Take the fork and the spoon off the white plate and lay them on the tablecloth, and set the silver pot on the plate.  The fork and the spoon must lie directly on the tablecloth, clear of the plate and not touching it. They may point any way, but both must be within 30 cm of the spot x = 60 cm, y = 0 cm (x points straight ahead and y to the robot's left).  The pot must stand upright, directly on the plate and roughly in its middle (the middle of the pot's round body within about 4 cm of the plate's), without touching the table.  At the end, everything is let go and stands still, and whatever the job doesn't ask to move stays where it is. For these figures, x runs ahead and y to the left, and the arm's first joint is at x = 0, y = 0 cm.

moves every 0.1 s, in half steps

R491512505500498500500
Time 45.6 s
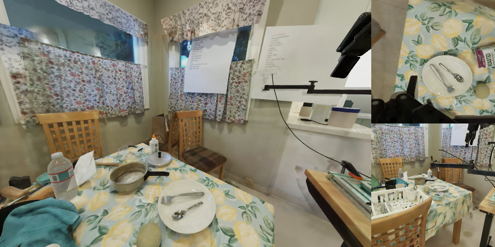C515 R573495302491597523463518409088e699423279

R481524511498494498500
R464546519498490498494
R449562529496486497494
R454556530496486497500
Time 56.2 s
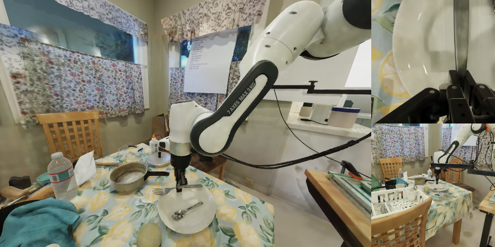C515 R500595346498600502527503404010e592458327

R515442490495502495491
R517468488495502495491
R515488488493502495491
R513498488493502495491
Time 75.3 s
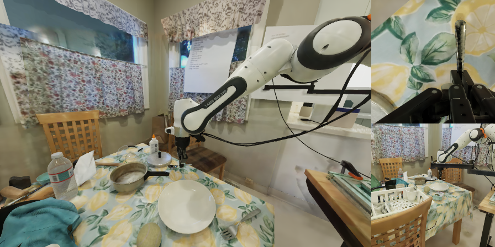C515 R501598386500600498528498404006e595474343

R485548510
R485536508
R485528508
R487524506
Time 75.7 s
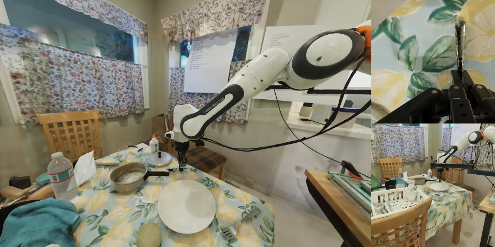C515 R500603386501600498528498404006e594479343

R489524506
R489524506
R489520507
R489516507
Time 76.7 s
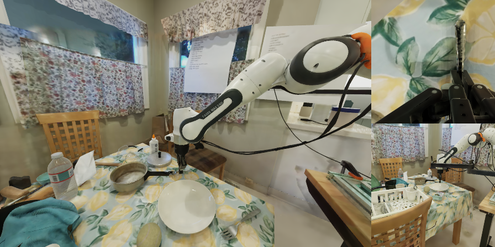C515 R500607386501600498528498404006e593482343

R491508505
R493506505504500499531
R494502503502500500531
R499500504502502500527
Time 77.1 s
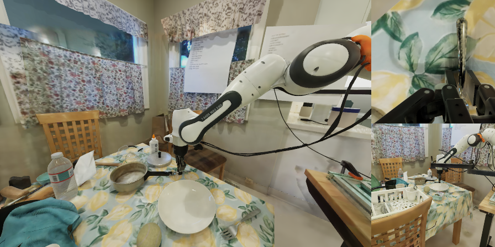C515 R499608387500600500529500404022e592484342

R500498502500502500519
R502498502500502500510
hold
hold
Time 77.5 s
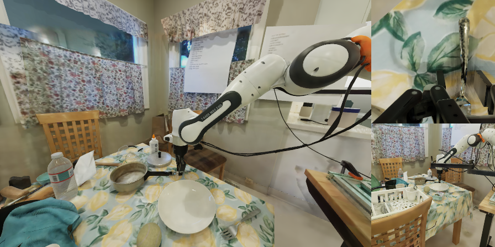C515 R499608387500600500529500404037e592484342

hold
hold
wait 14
R500482498
R500466498
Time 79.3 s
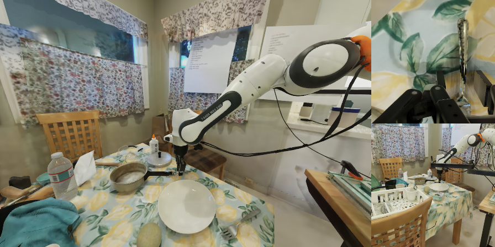C515 R499607387500600500528500404037e593483342

R502434500501498504500
R504406499499498506500
R492382487496496517500
R485368476493494527500
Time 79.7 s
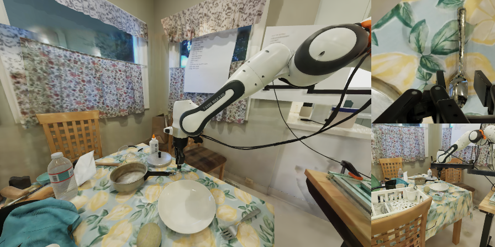C515 R495595387494600500528502404037e595475343

R468398454491492527500
R460434439491490525500
R451466432493490521500
R440490429495490521500
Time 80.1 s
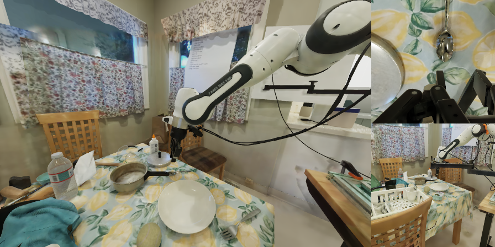C515 R488584380481598496530502404037e598466343

R433500434494490519500
R429502439494492519500
R422504442495492521500
R416506442497492523500
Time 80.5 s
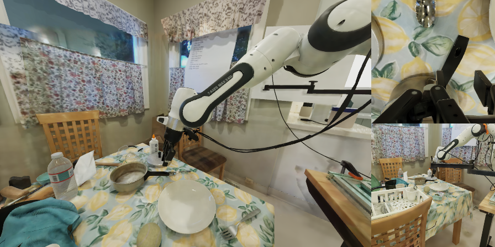C515 R479582369472596493531503405037e597466342

R412508445497492523500
R408510445497492523505
R406512448497492523505
R409514455497492521500
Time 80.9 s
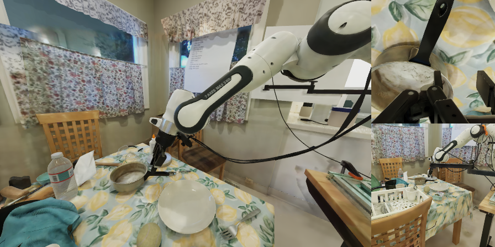C515 R470582360464593491533504406042e594470340

R428514471498494516500
R435522480498494514500
R442526487498494514500
R446528491498494514500
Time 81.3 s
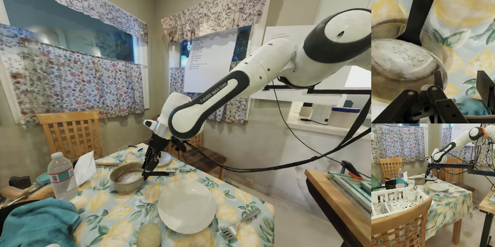C515 R461583354457590488534504406042e591475338

R451528492500496514500
R455526494500496512500
R461522495501496510500
R466522498501496510500
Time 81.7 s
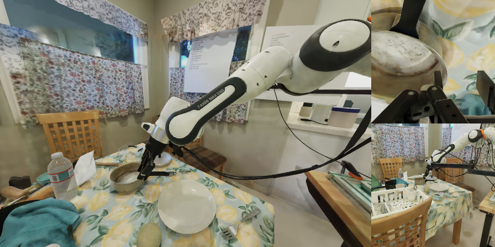C515 R458586352454588488535505406042e590480338

R468522502501496510500
R470524502501494508500
R472526504501494508500
R474524503501496508500
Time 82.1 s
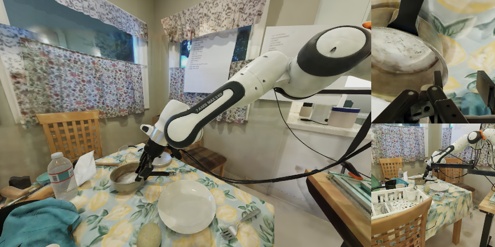C515 R456587352452587487535505407042e590483338

R476520505501496506500
R480516505501496506500
R482512504502496504500
R484510504
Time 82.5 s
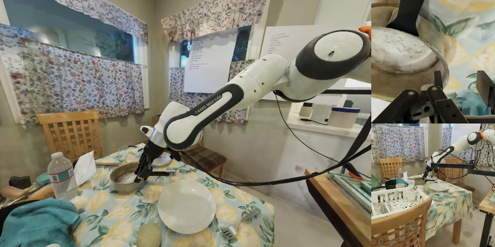C515 R455588352451586486535506407042e589485337

R484510504
R487510506
R491508507
R495504507
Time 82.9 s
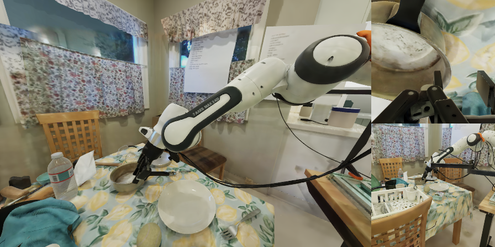C515 R453590352449585486537507407042e589488337

R499500506
R502498504
R504498501
R506500499
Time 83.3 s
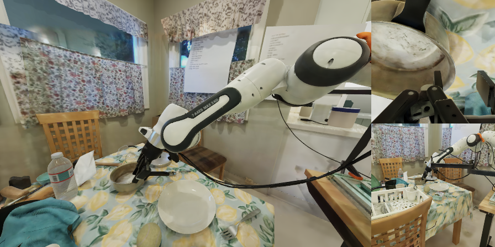C515 R452590353449585487536508407042e588488336

R506500499
R506500497
R504498498
R504498498
R504498499
R502496500
R502496500
R494502501499500504500
R486510502497500508500
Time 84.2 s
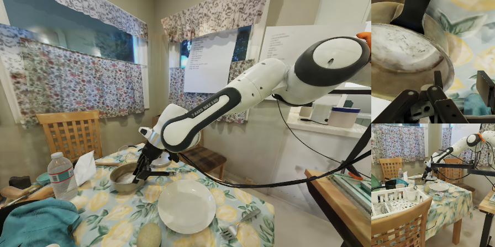C515 R453590352450585487537507407042e588488336

R474524501498500512500
R460538501496500517500
R452548500498500516500
R450554501498502514500
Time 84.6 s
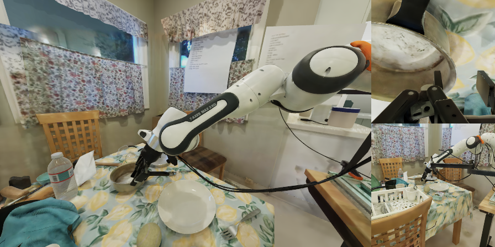C515 R450593352447584485537507408042e588495335

R454550500499502510500
R460542501499502508500
R469530506499502508500
R477520511499502508500
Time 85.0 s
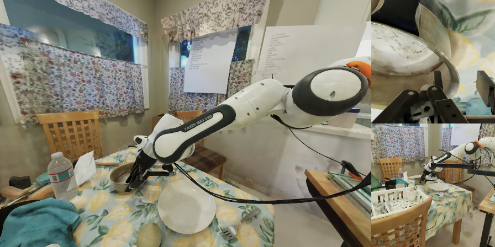C515 R445598349446583485538508408042e586506329

R486516516499502506500
R490514517
R494512515
R494510513e502534482
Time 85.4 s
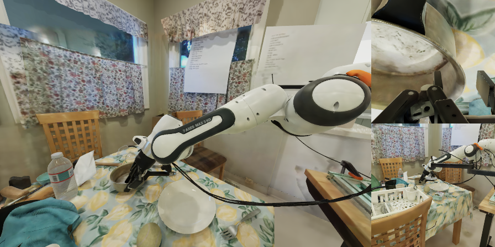C515 R444599350445582485538508408042e586510327

R495512511499502504460
R497512510501502504460
R500510512502502504462e503518494
R501508510502502502472
